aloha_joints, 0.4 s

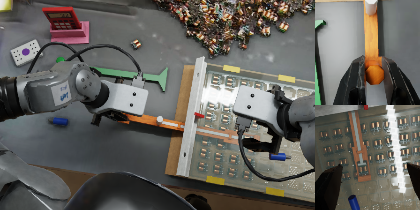R joints -77 -57 66 -4 26 37 66, 281 -84 107, -7 35 -93, 99 16 -1, 79. L joints -25 84 -30 -39 -38 49 -39, 193 137 61, 10 -45 -89, -97 -26 3, 18. Camera 100 17 724, 20 11 -97, 47 -88 0
[-0.436, 1.461, -0.521, -0.678, -0.661, 0.856, -0.672, 0.23, -1.348, -0.986, 1.145, -0.077, 0.448, 0.649, 1.148, 0.99]

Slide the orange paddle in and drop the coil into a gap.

[-0.521, 1.404, -0.551, -0.692, -0.650, 0.952, -0.656, 0.00, -1.348, -0.986, 1.145, -0.077, 0.448, 0.649, 1.148, 1.00]
